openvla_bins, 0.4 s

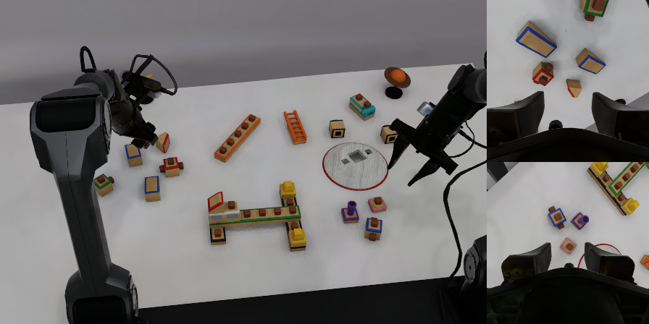R 315 18 1207, -38 69 61, -74 -63 24, 44. L -223 -57 1273, 10 32 94, -82 -51 27, 53. Camera 1047, 0 -68 -73

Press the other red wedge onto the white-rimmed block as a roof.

128 128 128 128 128 128 113 133 125 144 121 137 185 138
